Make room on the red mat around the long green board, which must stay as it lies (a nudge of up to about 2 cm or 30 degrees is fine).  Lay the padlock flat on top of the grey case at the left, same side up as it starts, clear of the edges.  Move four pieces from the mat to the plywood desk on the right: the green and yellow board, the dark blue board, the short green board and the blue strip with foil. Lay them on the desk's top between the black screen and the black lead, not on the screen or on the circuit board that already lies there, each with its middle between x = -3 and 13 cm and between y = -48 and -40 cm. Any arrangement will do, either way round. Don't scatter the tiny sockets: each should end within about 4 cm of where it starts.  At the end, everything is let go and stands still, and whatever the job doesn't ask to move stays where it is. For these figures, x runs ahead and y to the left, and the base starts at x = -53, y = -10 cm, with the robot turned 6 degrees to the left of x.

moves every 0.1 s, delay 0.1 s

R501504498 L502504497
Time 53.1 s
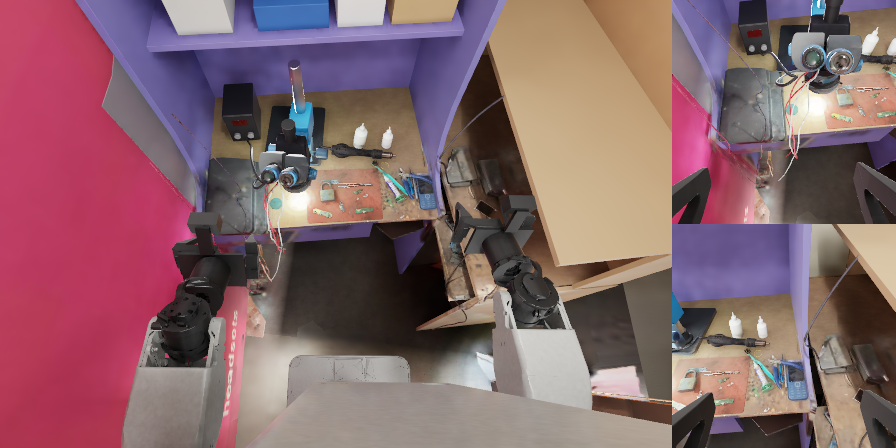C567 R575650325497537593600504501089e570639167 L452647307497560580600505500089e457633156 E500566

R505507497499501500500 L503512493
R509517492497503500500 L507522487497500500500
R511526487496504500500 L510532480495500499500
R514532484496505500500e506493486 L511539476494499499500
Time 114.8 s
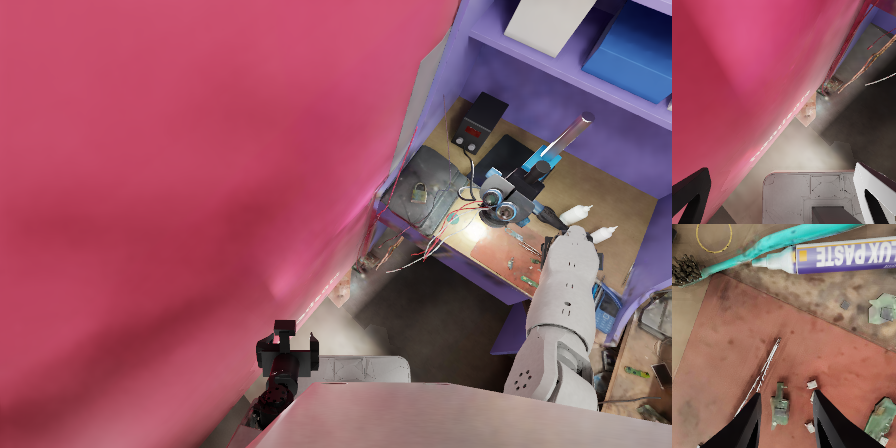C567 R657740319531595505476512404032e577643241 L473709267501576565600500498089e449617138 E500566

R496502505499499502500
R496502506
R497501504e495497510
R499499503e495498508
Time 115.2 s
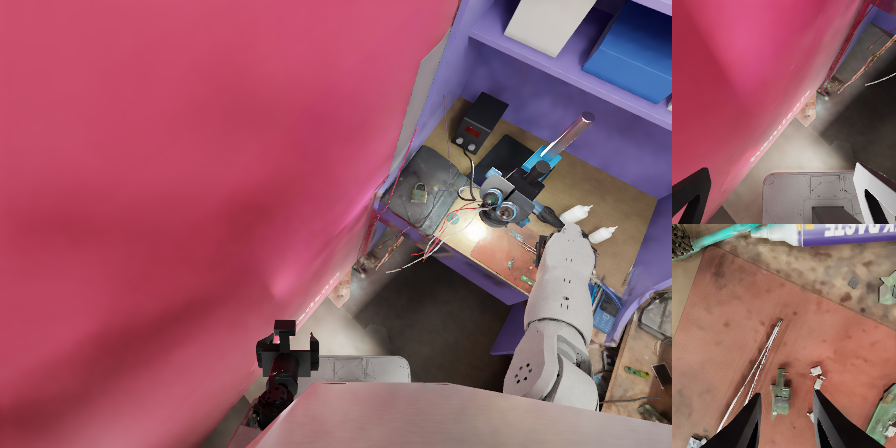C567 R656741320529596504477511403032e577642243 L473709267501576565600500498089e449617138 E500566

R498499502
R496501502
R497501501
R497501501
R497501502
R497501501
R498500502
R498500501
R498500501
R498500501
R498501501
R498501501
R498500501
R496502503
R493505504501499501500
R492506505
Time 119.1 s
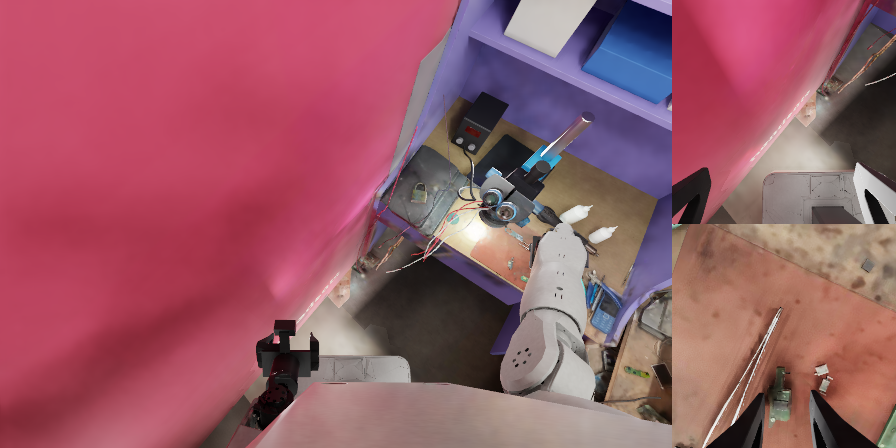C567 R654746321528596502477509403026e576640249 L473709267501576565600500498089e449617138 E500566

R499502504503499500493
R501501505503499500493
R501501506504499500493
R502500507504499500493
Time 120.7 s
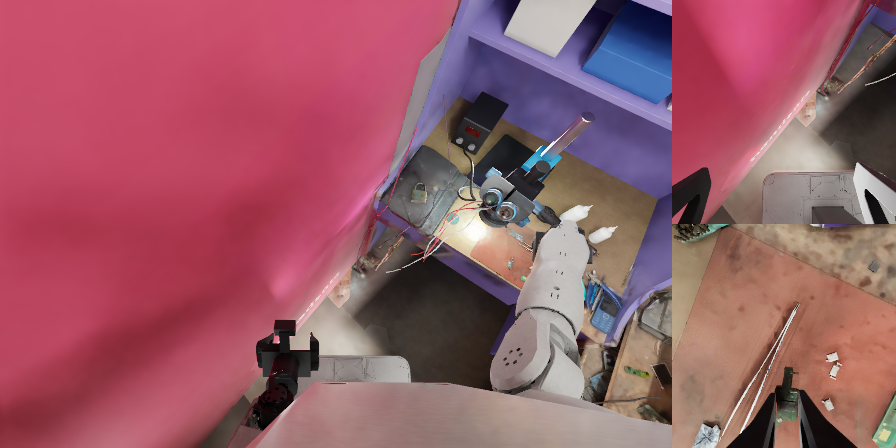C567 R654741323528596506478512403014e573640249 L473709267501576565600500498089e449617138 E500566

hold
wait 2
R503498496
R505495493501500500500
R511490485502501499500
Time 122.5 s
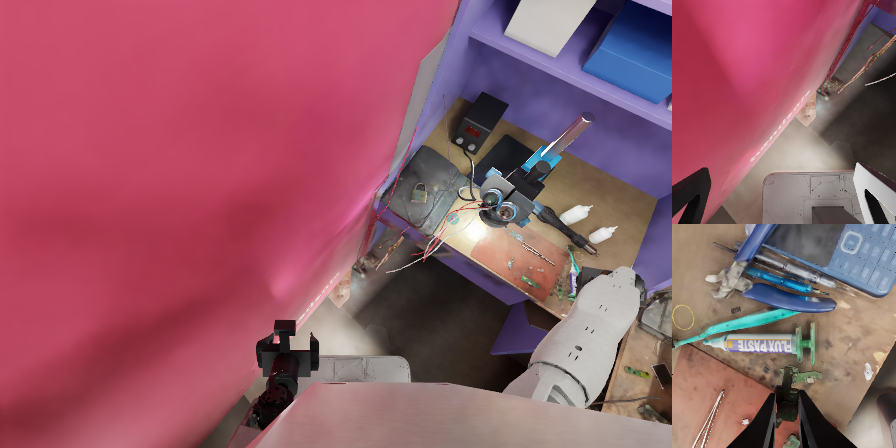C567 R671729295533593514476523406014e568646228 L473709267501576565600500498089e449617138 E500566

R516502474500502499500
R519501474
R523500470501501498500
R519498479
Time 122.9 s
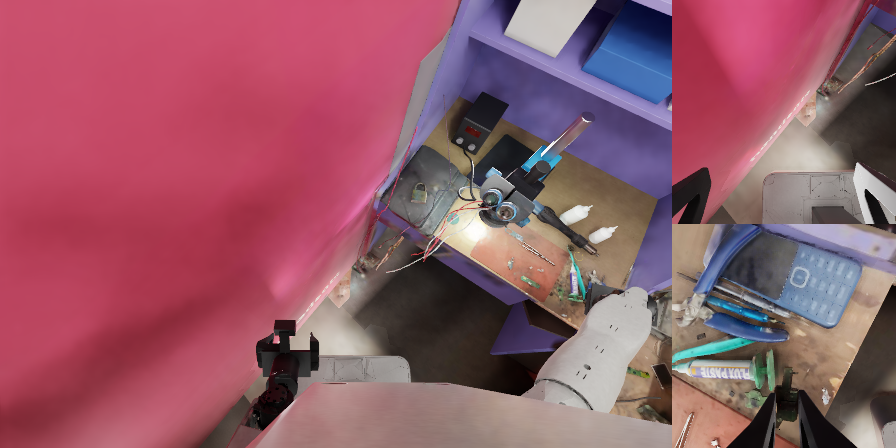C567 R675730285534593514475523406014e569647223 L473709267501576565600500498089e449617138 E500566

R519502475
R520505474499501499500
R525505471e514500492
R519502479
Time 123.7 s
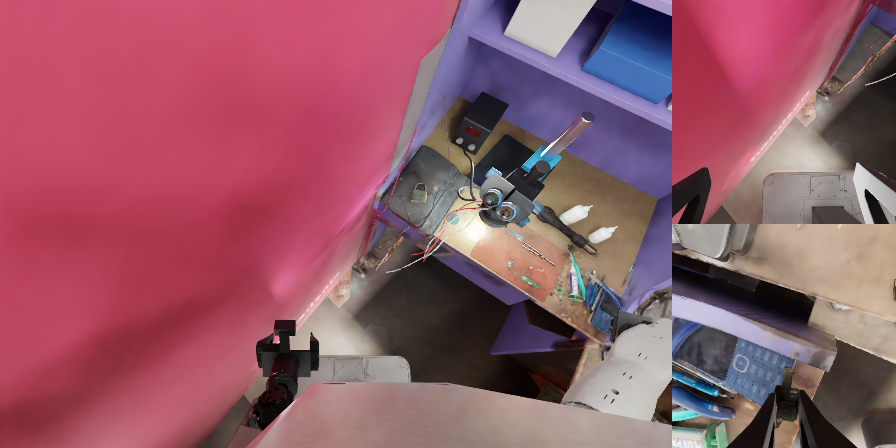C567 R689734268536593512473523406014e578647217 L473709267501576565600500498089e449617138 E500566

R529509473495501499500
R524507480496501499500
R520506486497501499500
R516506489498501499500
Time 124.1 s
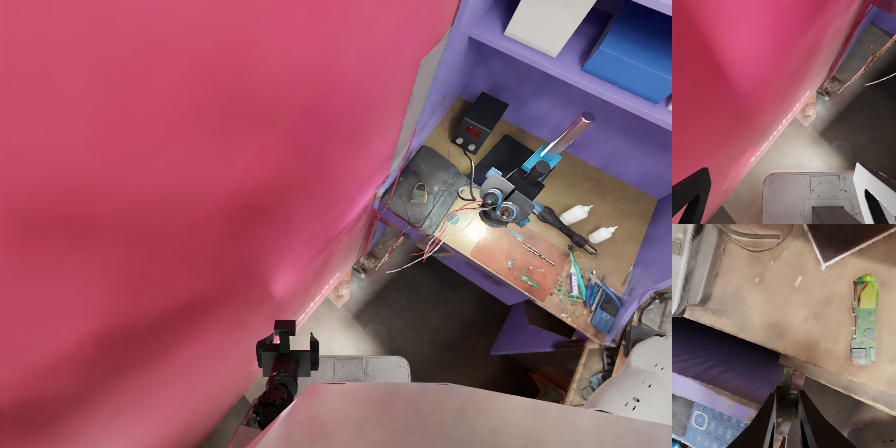C567 R698737258537593507472518406014e585646215 L473709267501576565600500498089e449617138 E500566

R514506489497501499500
R512503492
R511502494498500500500
R510502496
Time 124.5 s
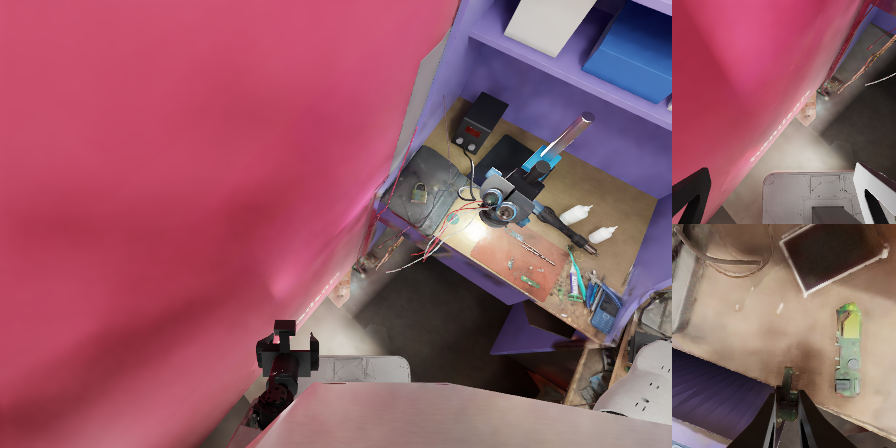C567 R702740254537593503471515405014e590645215 L473709267501576565600500498089e449617138 E500566

R510502496498501500500
R509502496
R507502497498500499500
R507501498
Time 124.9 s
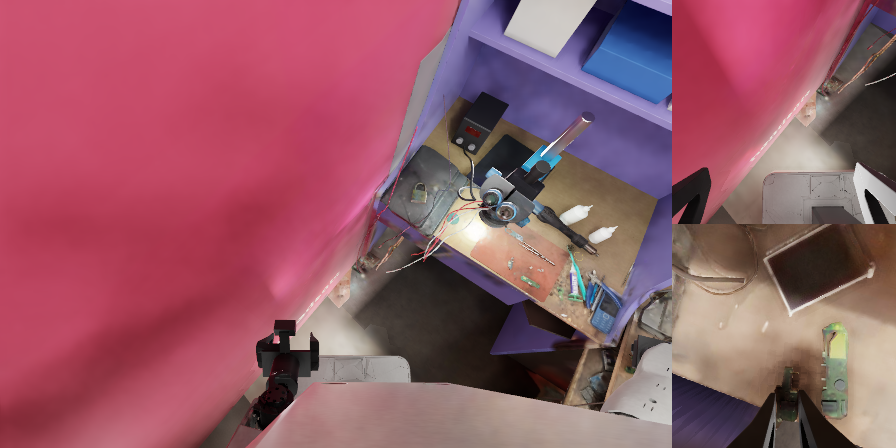C567 R704742251536593500471512405014e593644215 L473709267501576565600500498089e449617138 E500566

R507501498
R506500500
R504499501
R503499501
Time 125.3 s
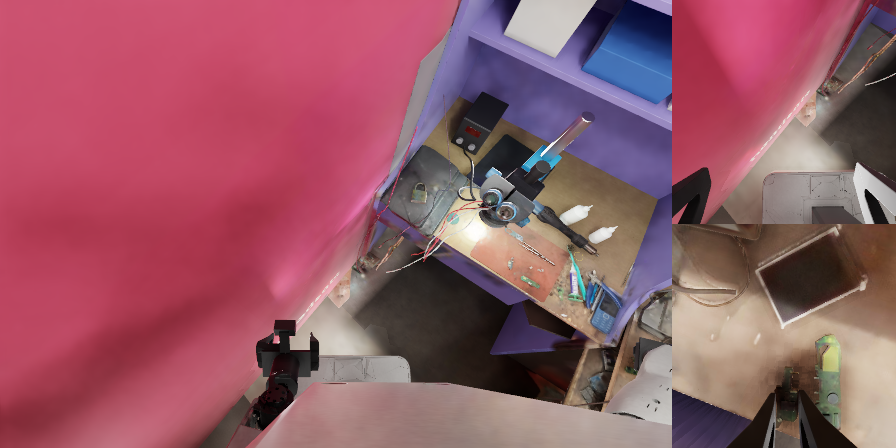C567 R705742250537593500470511405014e595644215 L473709267501576565600500498089e449617138 E500566

R502499502
R502499502
R503498502
R503499502
R502499502
R503498502
R503498502
R502498502
R502498502
R502499502
R502499501
R502499502
R505500501
R507501500
R506500500
R506500500
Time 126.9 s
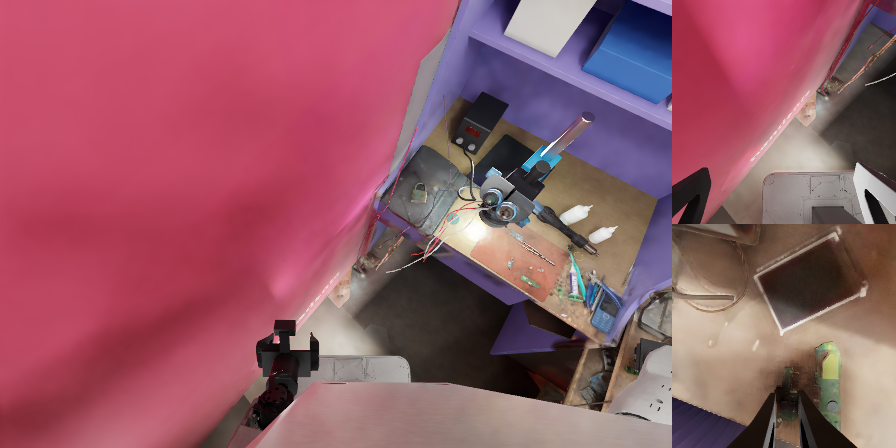C567 R707743250537593500470511405014e596644215 L473709267501576565600500498089e449617138 E500566

R505503501500500499500
R504505501
R503505501
R502503502
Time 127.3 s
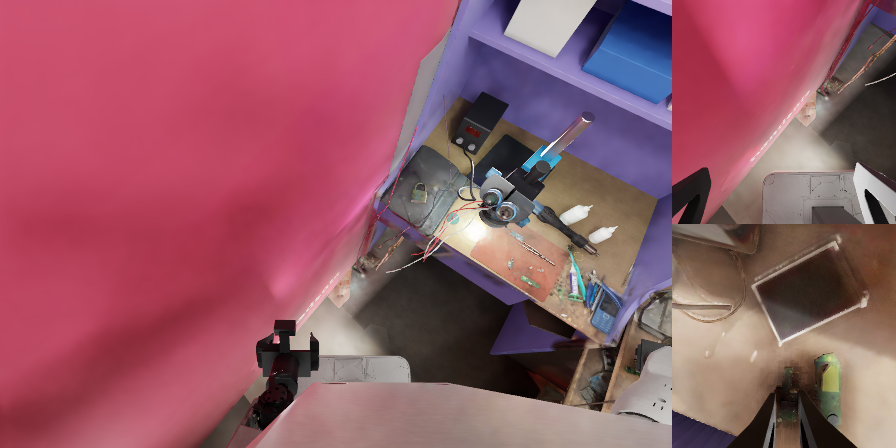C567 R708744249537593499470511405014e598643215 L473709267501576565600500498089e449617138 E500566

R502503502
R502501501
R501500502
R501499502
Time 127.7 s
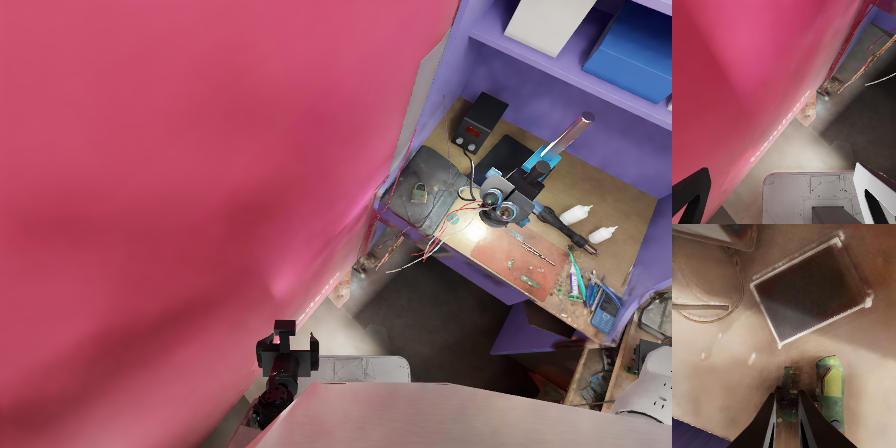C567 R708746249537593499470511405014e599643216 L473709267501576565600500498089e449617138 E500566

R502499501
hold
R501499501
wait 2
R500500501500500500514
R500500501500500500506
hold
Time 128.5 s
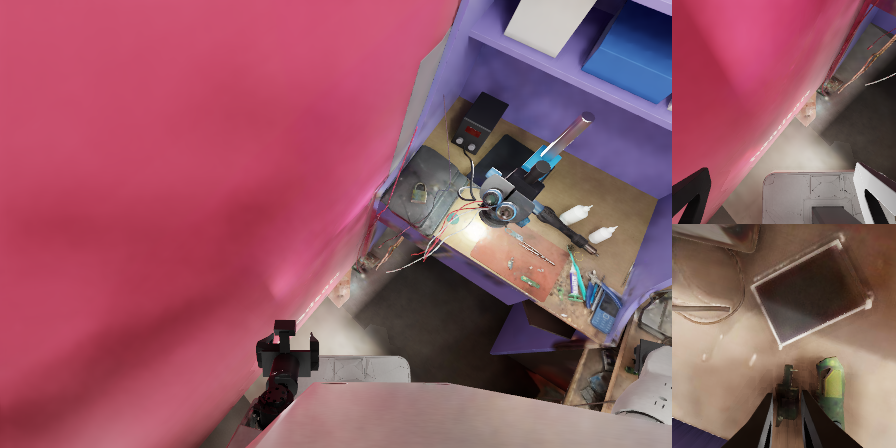C567 R708745249538593499470511405020e599643216 L473709267501576565600500498089e449617138 E500566

hold
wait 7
R500496500
R500491501
R493486505500497499500
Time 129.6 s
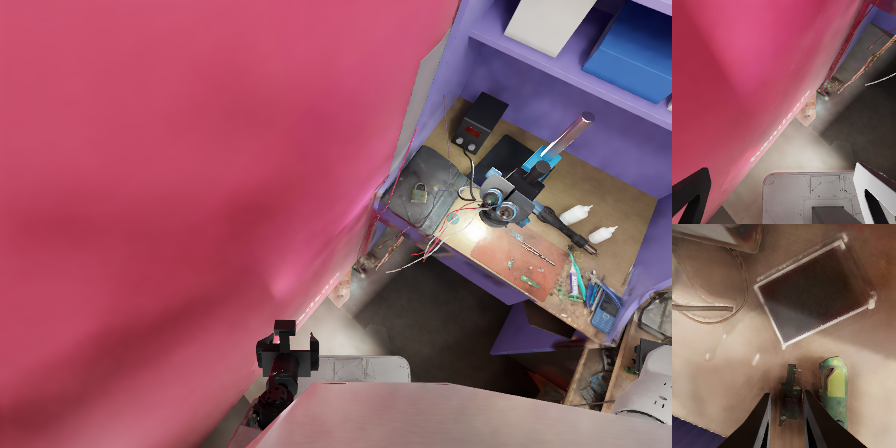C567 R709744250538592500471512405020e598643216 L473709267501576565600500498089e449617138 E500566

R486484508500495498500
R478488511500489496500
R470496507498484496500
R468497506498482495500
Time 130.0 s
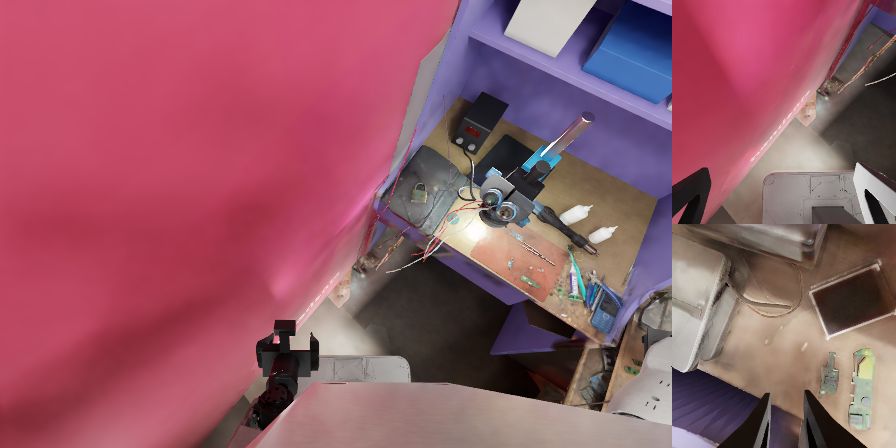C567 R707735258544590505482514403020e593644212 L473709267501576565600500498089e449617138 E500566

R470494506499483494500
R471491512500482494518
R470491515500482494518
R480496506500490497511
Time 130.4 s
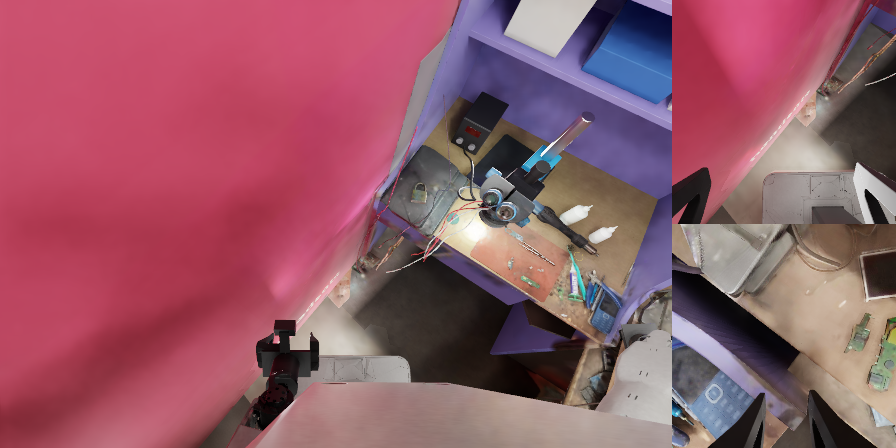C567 R695732264549586516509514401031e584646201 L473709267501576565600500498089e449617138 E500566

R480497506501491497500
R477495512501488496500
R478496512501488496500
R476498511501489497500
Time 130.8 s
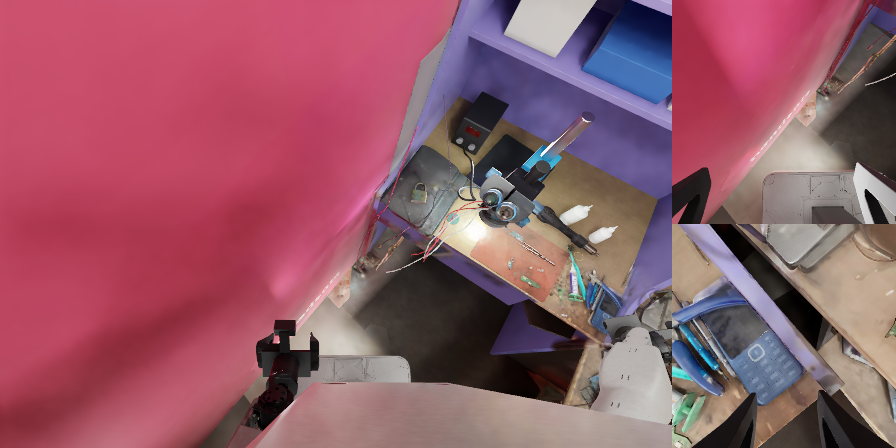C567 R687730271550583526526514404037e581646194 L473709267501576565600500498089e449617138 E500566

R474497515501488496500
R476497513501489496500
R474499516502489497500
R473499518502488497500
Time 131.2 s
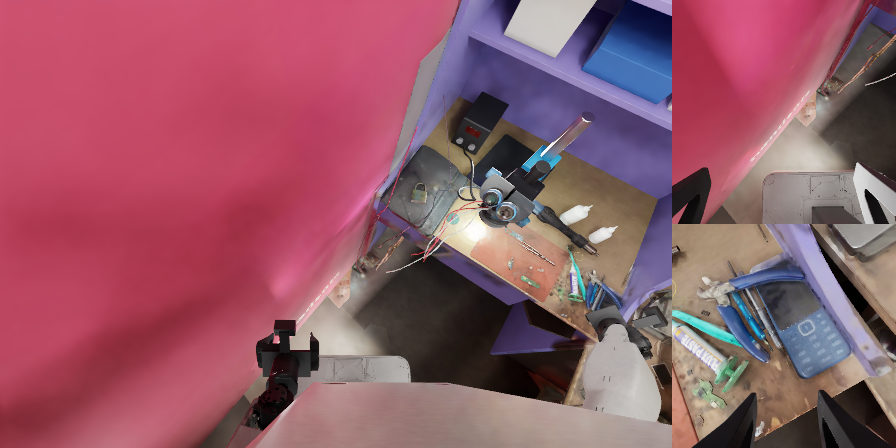C567 R678728278549579535542514410037e579645188 L473709267501576565600500498089e449617138 E500566

R474498519502488497500
R475499519502489497500
R476500521503488496500
R474501522503488497500
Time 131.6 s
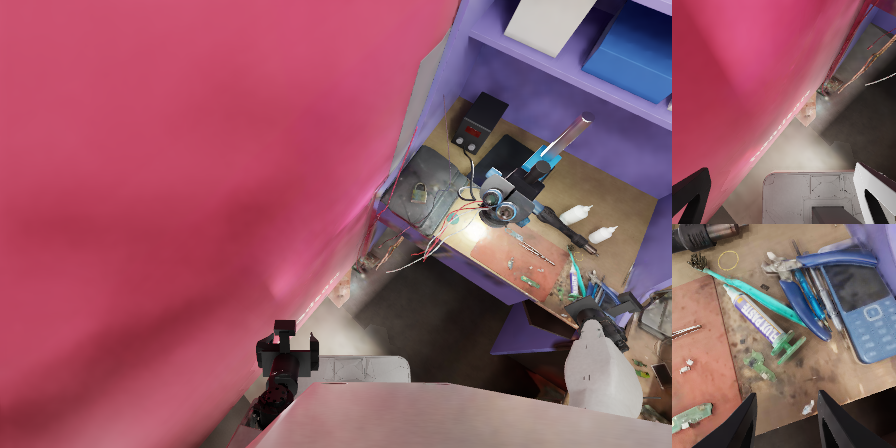C567 R666728287546576546556515419037e578644185 L473709267501576565600500498089e449617138 E500566

R475503522502488497500
R477503522502489497500
R477504524503488497500
R486504513502493498500
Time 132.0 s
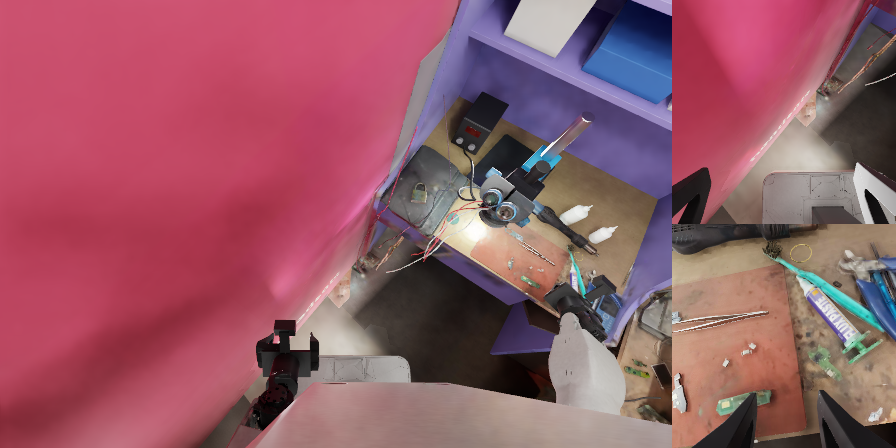C567 R654729299539571558572516432037e579644185 L473709267501576565600500498089e449617138 E500566

R487506513502493499500
R482507520503491498500
R479509524503489498500
R476510528503488498500
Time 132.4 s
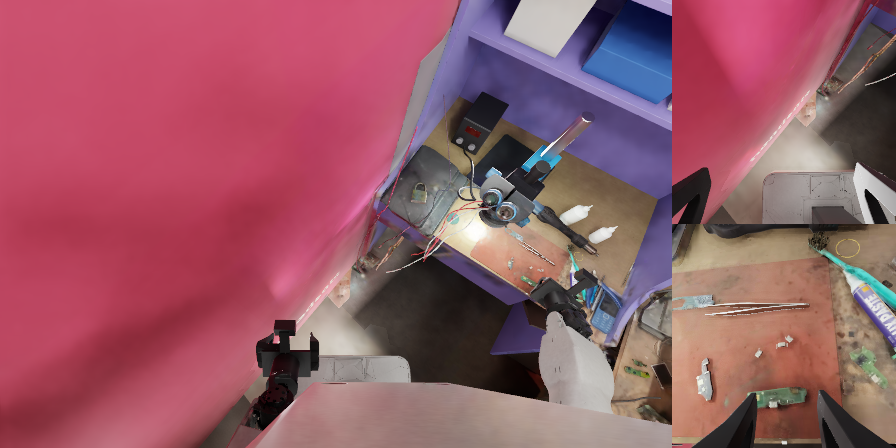C567 R648732304534569564579516440037e581644186 L473709267501576565600500498089e449617138 E500566

R481510526503489498500
R489509518502492499500
R492508515502494499500
R493508513502495499500
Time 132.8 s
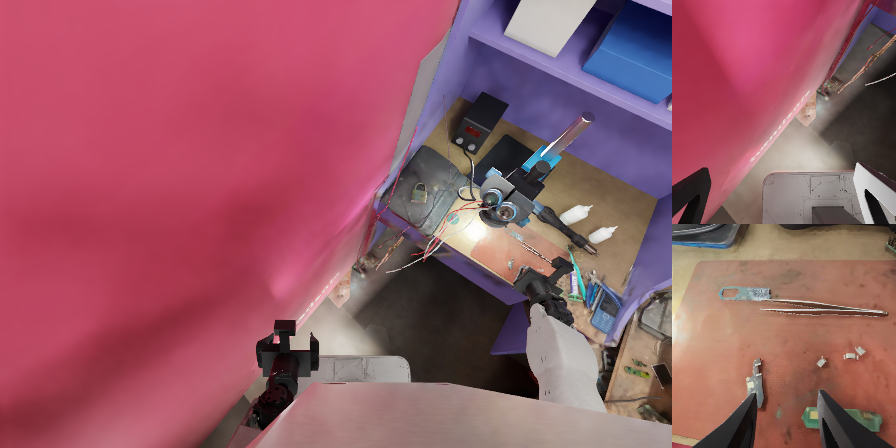C567 R640735313526565571586517453037e584645191 L473709267501576565600500498089e449617138 E500566

R492508511502495499500
R494506509501496500500
R496505506501497500500
R498504505501498499500
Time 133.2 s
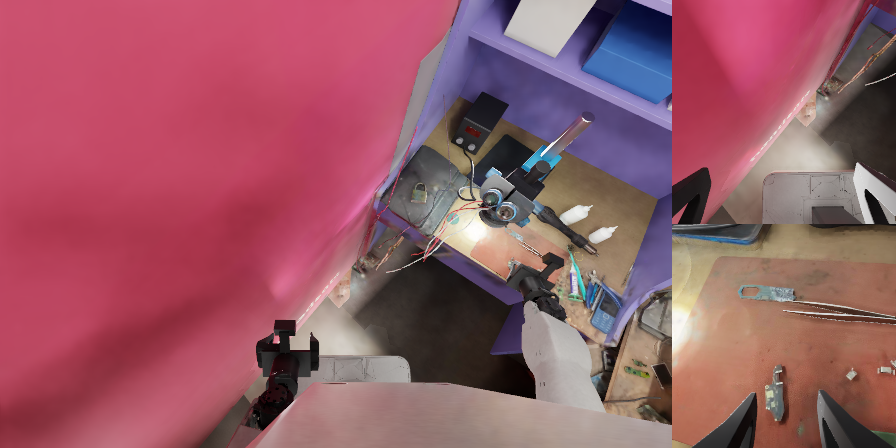C567 R637738318522563574589517459037e585645194 L473709267501576565600500498089e449617138 E500566

R497503505501498499500
R495504505500497500500
R497503505
R500502504501498500500
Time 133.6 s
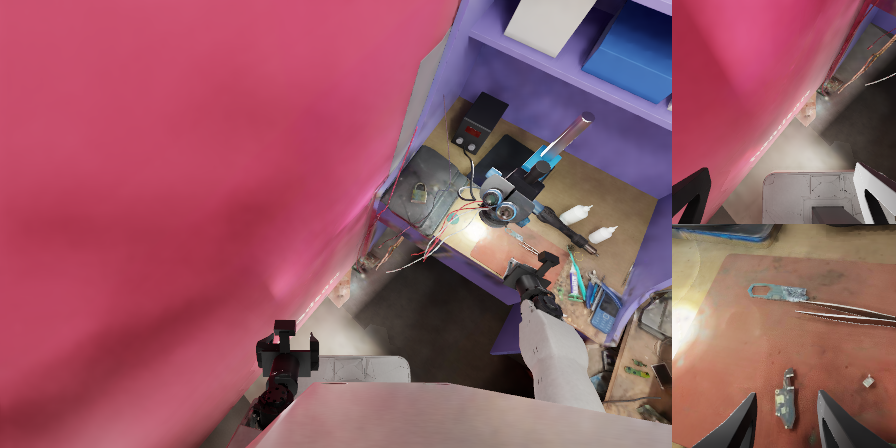C567 R635739319520563575591517462037e586645196 L473709267501576565600500498089e449617138 E500566

R499502504
R498503502
R499502500
hold
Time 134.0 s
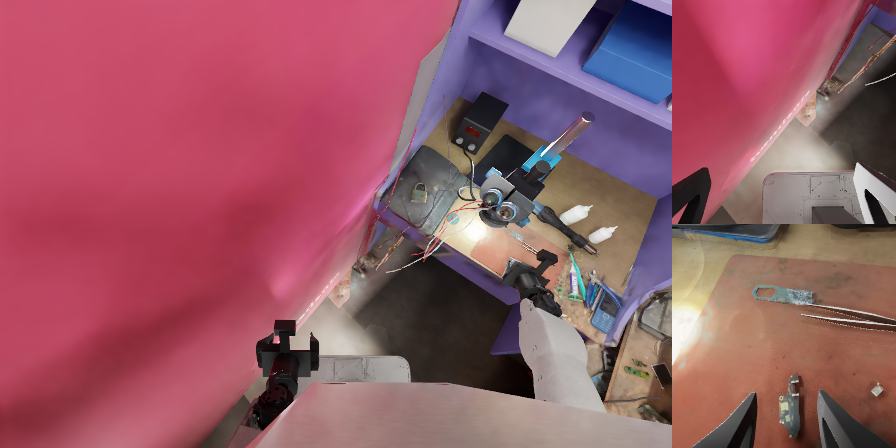C567 R635740321519562576592517464037e587645198 L473709267501576565600500498089e449617138 E500566

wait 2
R500504500
R500507500500499499500
R499510501
R499510501
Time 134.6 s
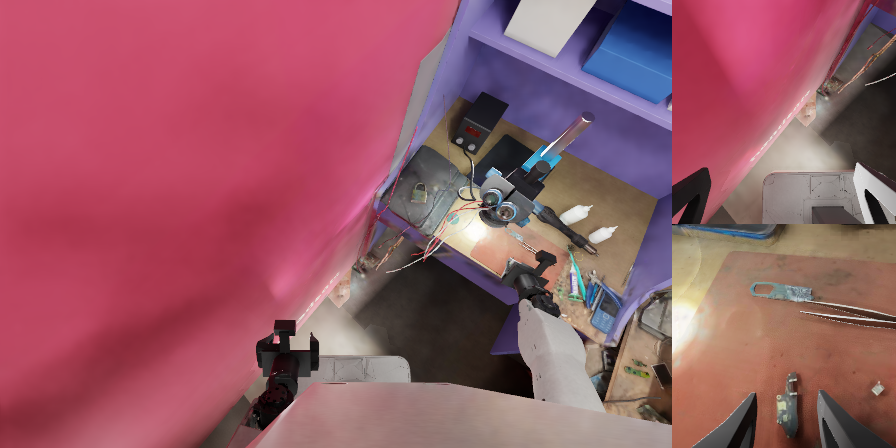C567 R634742321519562577592516464037e587645199 L473709267501576565600500498089e449617138 E500566

R500507501
R500505501
R500503501
R500503500
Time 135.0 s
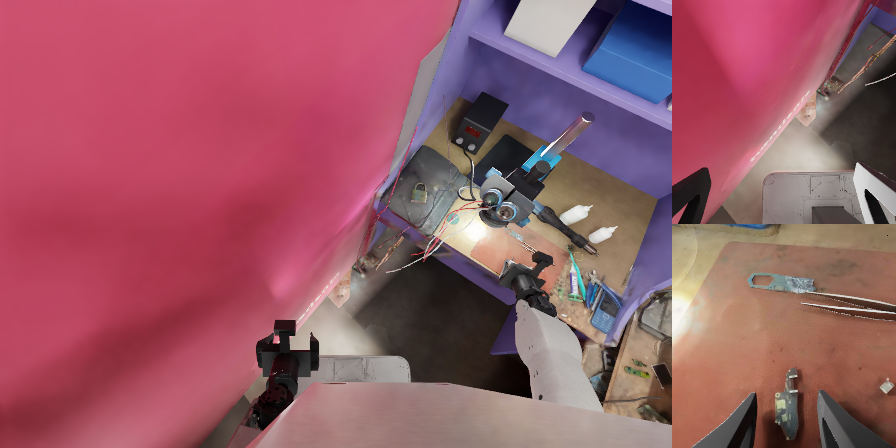C567 R634745321519562577592516464037e587645201 L473709267501576565600500498089e449617138 E500566

R500502501
R500503501
R500502501
hold
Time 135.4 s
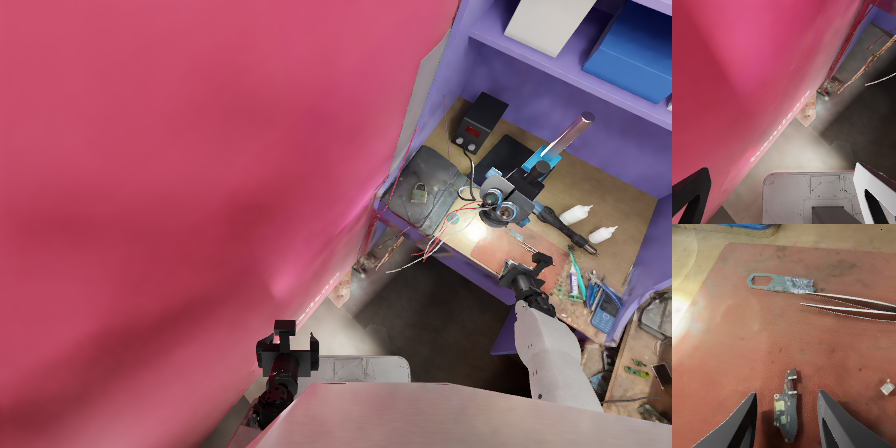C567 R635745321519561577592516464037e587645201 L473709267501576565600500498089e449617138 E500566

R500502500499500500495
R500502500499499500495
R499502500500499500493
R498501501500500501493
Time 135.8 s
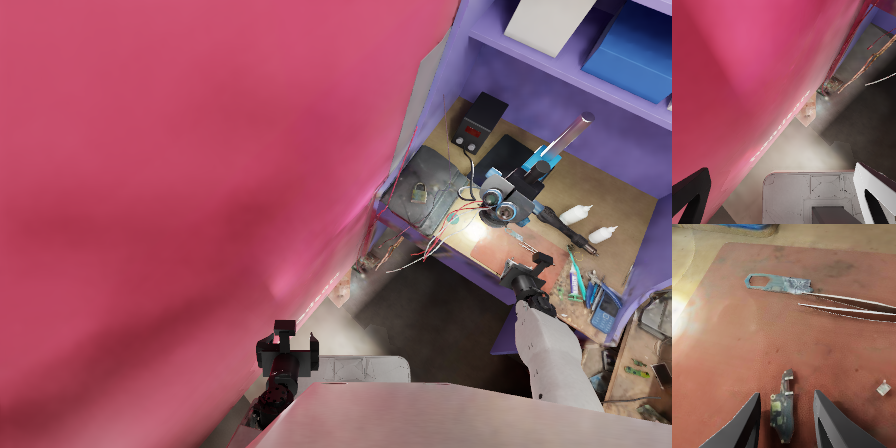C567 R635745321519561577592516465032e587645201 L473709267501576565600500498089e449617138 E500566

R498501501499500501493
R497501501499500501493
R497501501500499501493
R497501501500499501493
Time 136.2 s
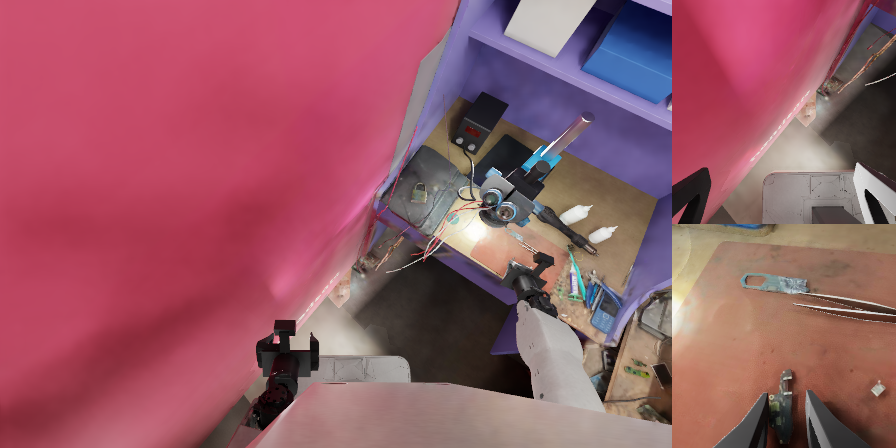C567 R636745321519561577592515464021e587645202 L473709267501576565600500498089e449617138 E500566

R498500501500500500493
R499500500500501500493
R499500500500500500494
R500501500500500500495
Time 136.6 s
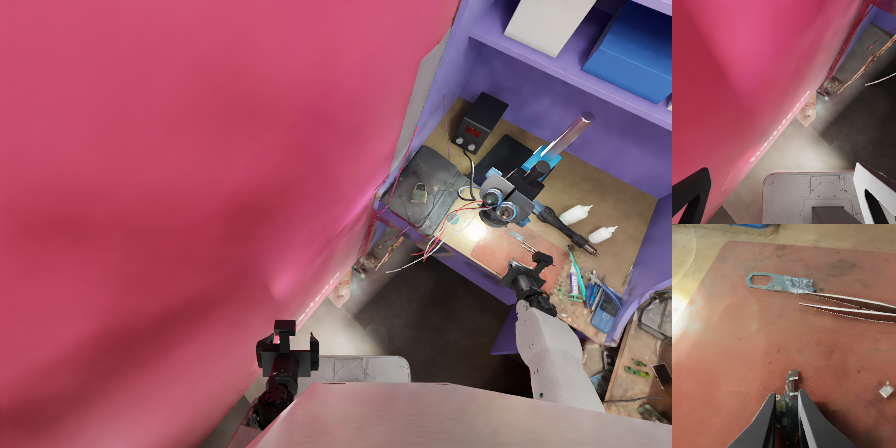C567 R635745321518561577592516465014e587645202 L473709267501576565600500498089e449617138 E500566

R500501500500500500495
R499500500500500501495
R499497500500500501506
R499493500
R499489499
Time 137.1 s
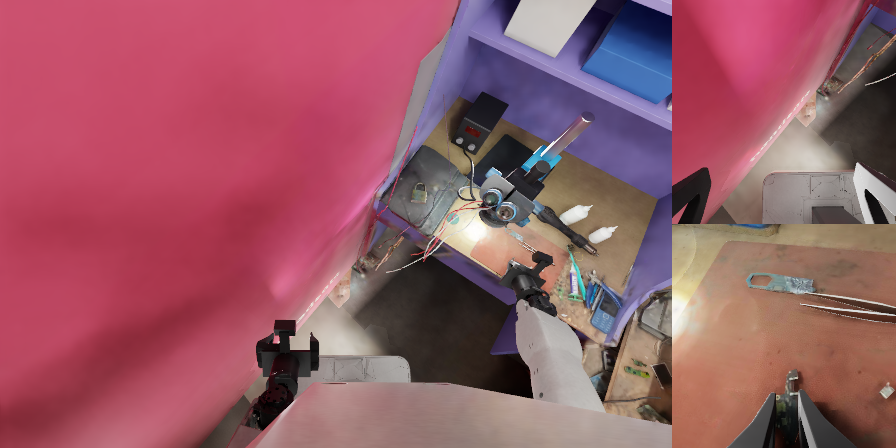C567 R635745322518561577592516465014e587645202 L473709267501576565600500498089e449617138 E500566

R499485501
R500491496
R501496495
R501499496
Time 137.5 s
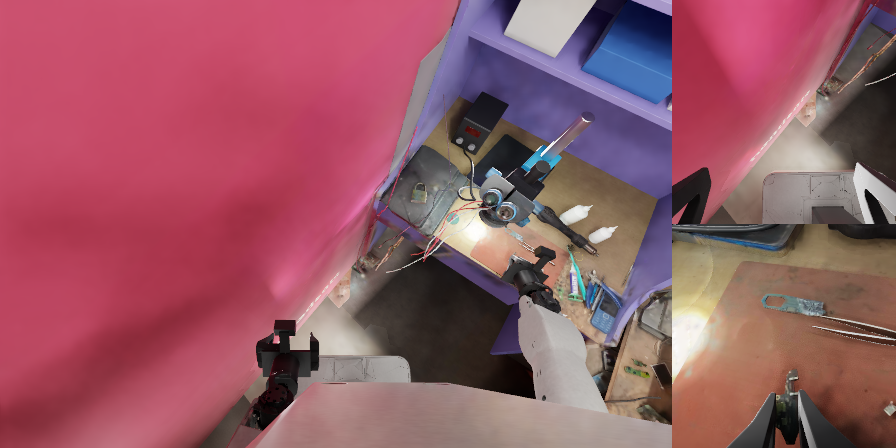C567 R634740323517561578593516467014e587645199 L473709267501576565600500498089e449617138 E500566

R501500498
R501500498
R501500497
R501500498
R501501498
R501501497
R500501497
R500501497
R501501498
R501501498
R501501498
hold
R502500496500502500500
R503498494500504500500
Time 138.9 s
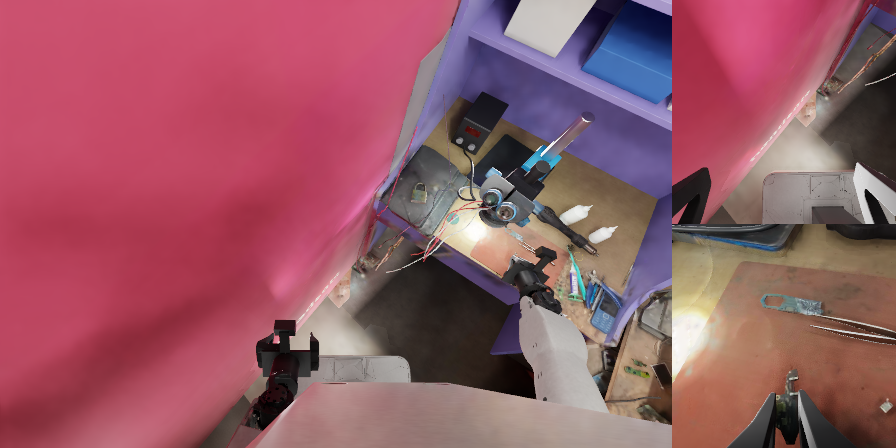C567 R635739323518561578593516466014e587645198 L473709267501576565600500498089e449617138 E500566

R507495487500508499500
R508494483500510499500
R508494474500514500500
R511494468500517500500
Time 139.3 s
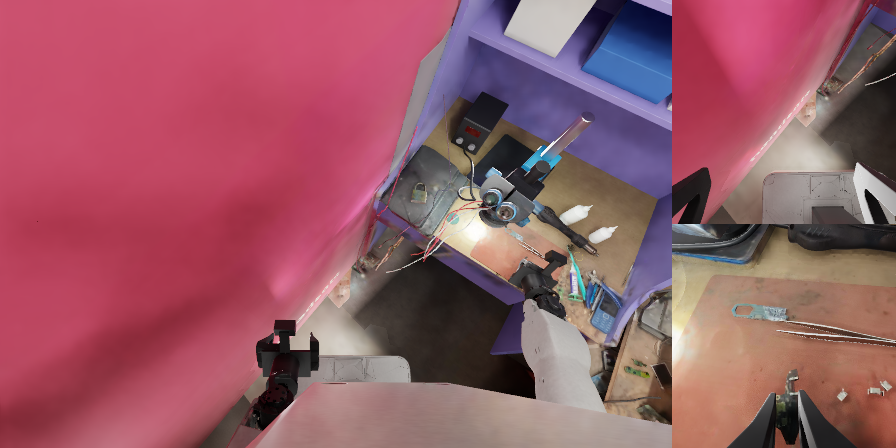C567 R640736318529560575588514455014e585645195 L473709267501576565600500498089e449617138 E500566

R506497478501511500500
R505499479501510500500
R512496475501513500500
R512496476500512500500
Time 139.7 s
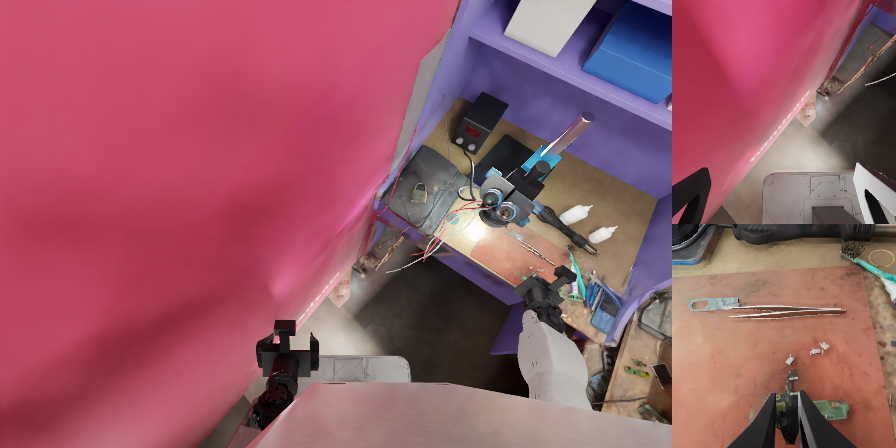C567 R645735308542560568578513439014e578645189 L473709267501576565600500498089e449617138 E500566

R509497475500511500500
R513499470500514499500
R513499471501513499500
R511500472500512500500
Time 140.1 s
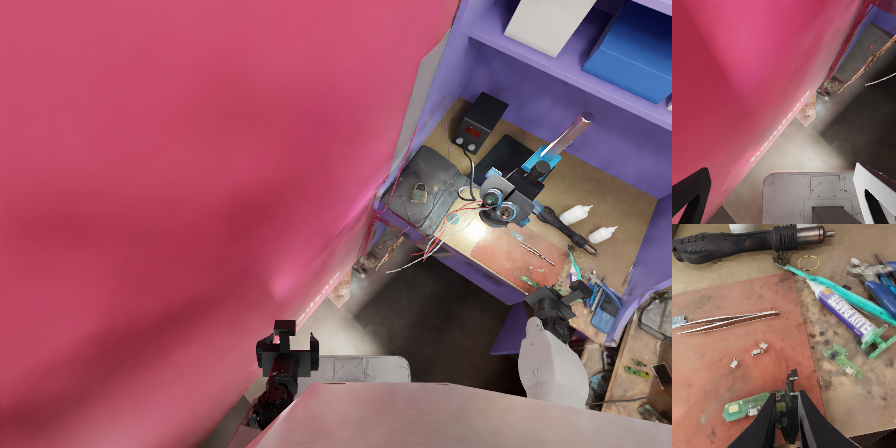C567 R653733296557558558564512424014e572645186 L473709267501576565600500498089e449617138 E500566

R514499470500513500500
R515499471500513499500e496498491
R514501471500512499500e499498491
R516501469500512499500
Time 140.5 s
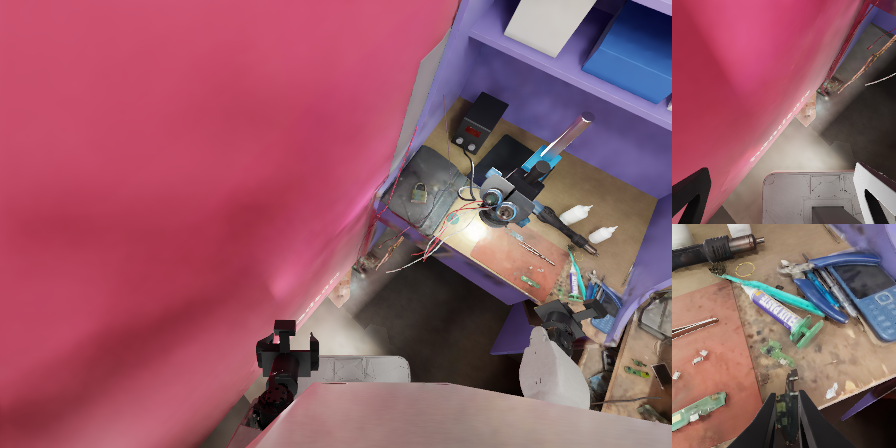C567 R658733284566558547550512414014e568644184 L473709267501576565600500498089e449617138 E500566

R516500471500512499500
R520500470500514499500
R515503470500514499500e501499496
R513504473500513499500e504499496
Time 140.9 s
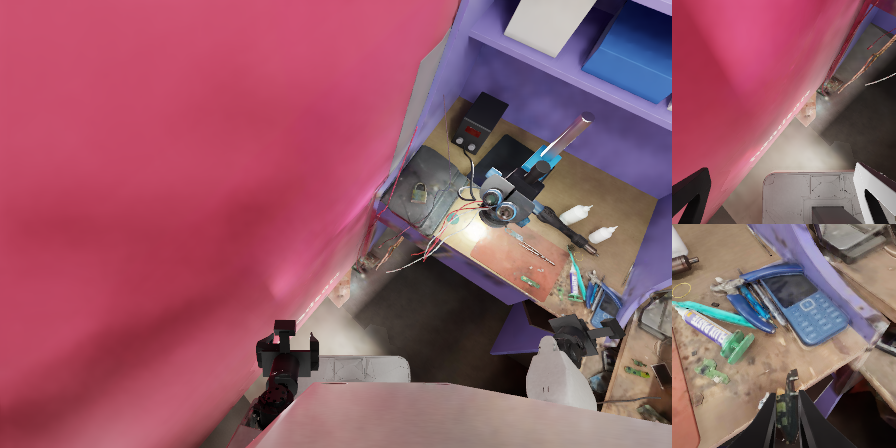C567 R667732273575556535535511407014e568644182 L473709267501576565600500498089e449617138 E500566

R516504473500511499500
R521504469499513499500
R522501470499513499500
R518504474500513499500
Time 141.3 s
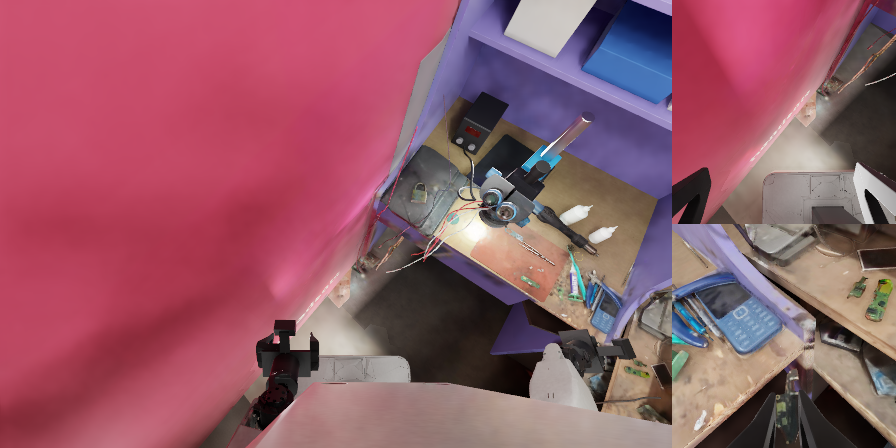C567 R675734257581556517514509401014e568644182 L473709267501576565600500498089e449617138 E500566

R519504476500514499500e509501506
R515504483500512500500e511501505
R517504482500511500500
R524501481500512498500
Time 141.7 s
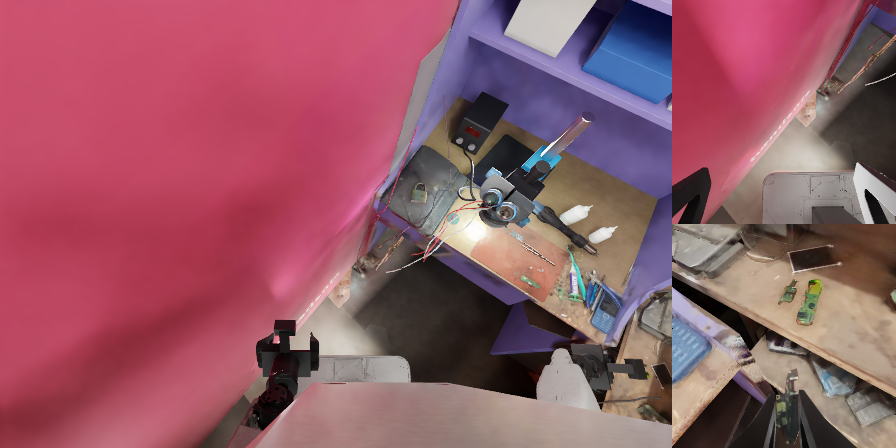C567 R679737248583556503498509400014e570644184 L473709267501576565600500498089e449617138 E500566

R517501488500508499500
R513502494500507499500
R512503490500508499500
R510503494500507500500
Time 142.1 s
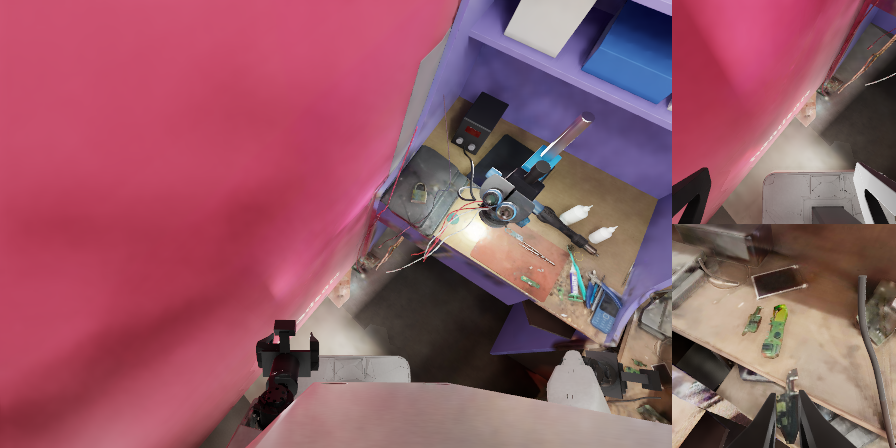C567 R686738241583555491485508401014e573645188 L473709267501576565600500498089e449617138 E500566

R511501495500506500500
R511501495500506499500
R510501496500506499500
R507501498500504500500
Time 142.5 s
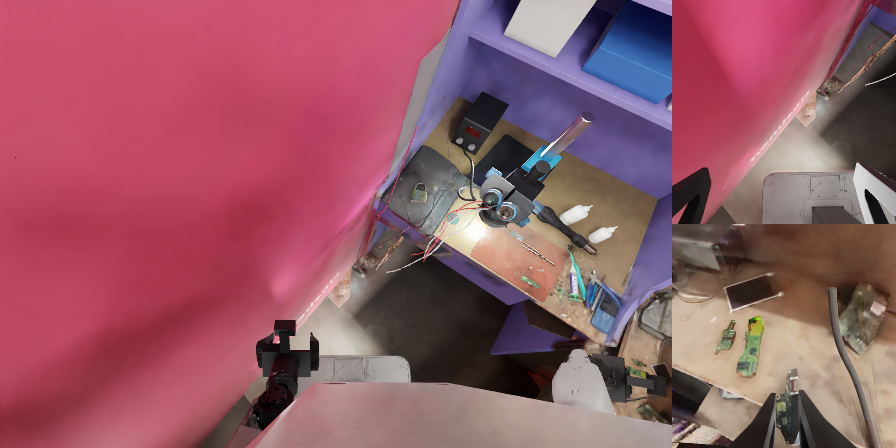C567 R689738238583554485478507403014e575646191 L473709267501576565600500498089e449617138 E500566

R506500499501503500500
R507500498501503500500
R507501497500504500500
R506501499500503499500
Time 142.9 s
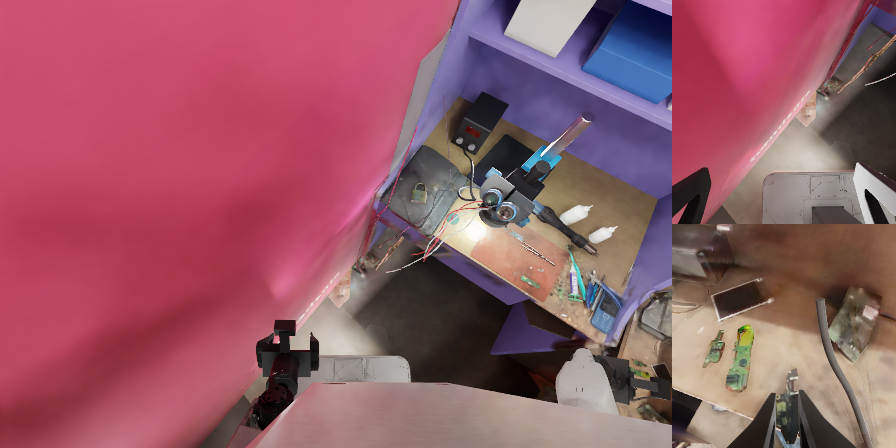C567 R691739235582554480472507404014e576646193 L473709267501576565600500498089e449617138 E500566

R505500501500502499500
R504500501
R503500501
R503499501
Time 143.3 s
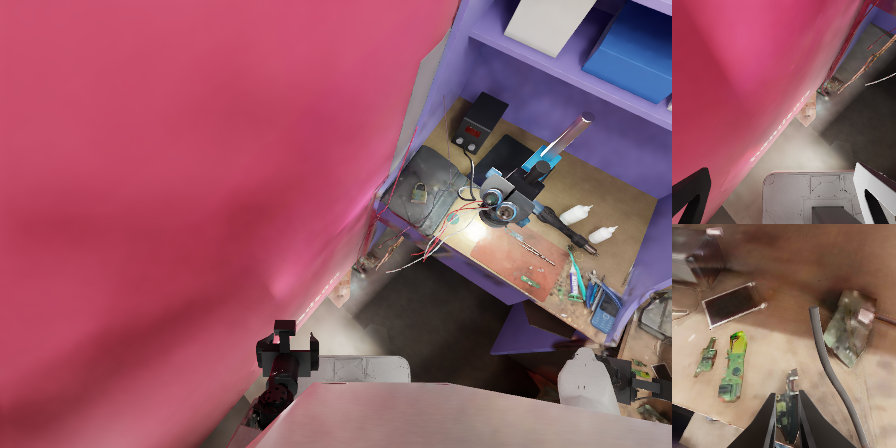C567 R692739235582554479471507405014e577646195 L473709267501576565600500498089e449617138 E500566

R502499502
R501499502
R500499502
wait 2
R502503499500501500500
R504506497
R503505498
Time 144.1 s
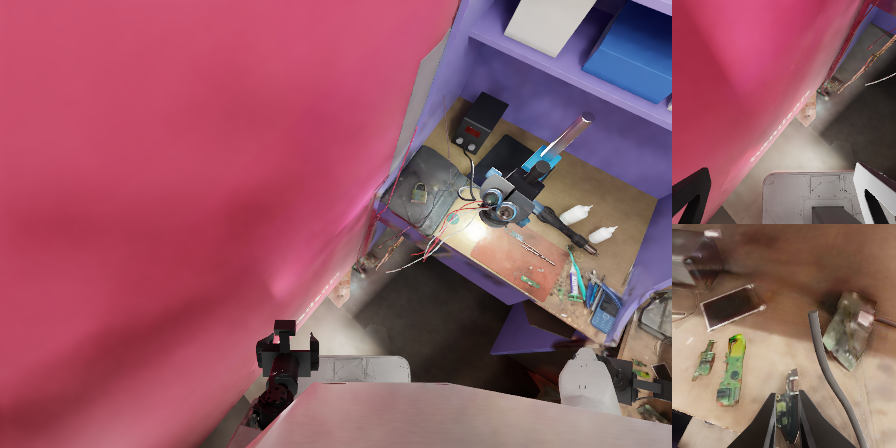C567 R693740235581554478470507405014e578646195 L473709267501576565600500498089e449617138 E500566

R503504499
R503505499
R502505499
R502504500501501500500
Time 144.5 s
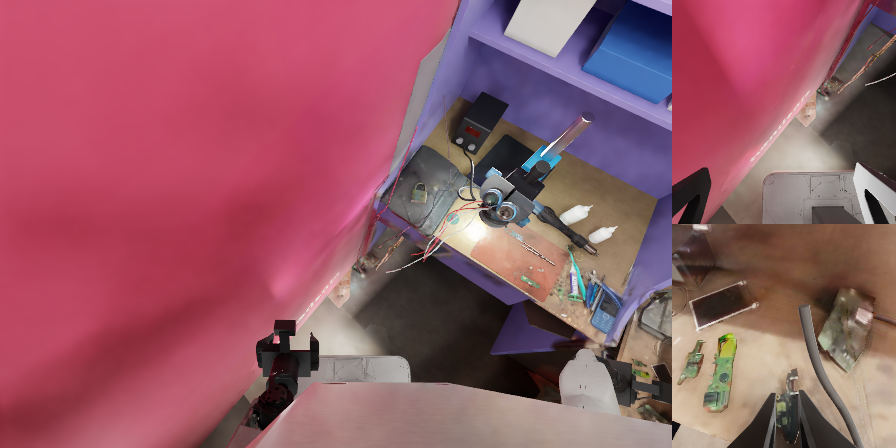C567 R694742233581554477469506405014e579646197 L473709267501576565600500498089e449617138 E500566

R501504501
R501505502
R501504502
R500503501
